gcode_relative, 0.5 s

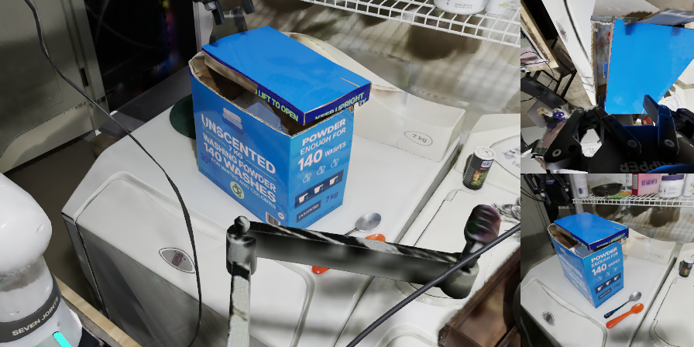R 487 -61 371, -8 -46 -88, 98 -18 0, 60. Camera -146 -599 706, 61 46 -64, 61 -79 0

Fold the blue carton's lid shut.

M2
